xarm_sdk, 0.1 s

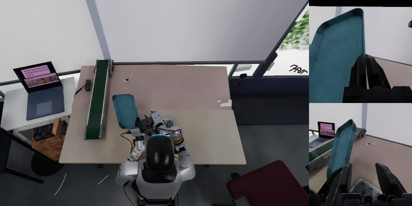R 316 54 248, 80 56 -22, 57 -82 -1, 39. L 318 121 183, 96 12 25, 7 -98 20, 3. Camera -193 7 1189, 53 1 -85, 2 -100 -1
right.set_servo_cartesian([316.2, 54.0, 247.5, -178.3, -77.3, 33.1])
right.set_gripper_position(411)
left.set_servo_cartesian([317.9, 121.4, 183.3, 38.8, -71.3, 147.1])
left.set_gripper_position(36)

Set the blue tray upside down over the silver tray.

right.set_servo_cartesian([318.0, 51.8, 248.1, -177.3, -77.2, 31.7])
right.set_gripper_position(403)
left.set_servo_cartesian([316.1, 98.6, 193.0, 36.9, -63.8, 148.0])
left.set_gripper_position(0)
